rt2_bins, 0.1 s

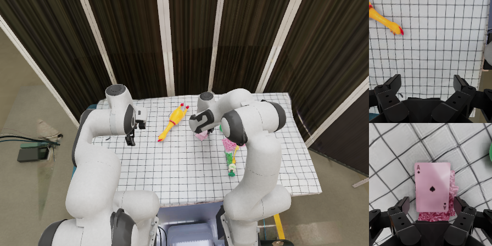R 514 -102 26, 0 -1 -100, -53 -85 1, 72. L 326 257 298, 0 0 -100, -100 0 0, 85. Camera -198 30 1210, 54 -1 -84, -3 -100 0

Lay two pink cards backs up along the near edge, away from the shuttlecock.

0 132 126 134 128 128 128 39 128 128 128 128 128 128 0
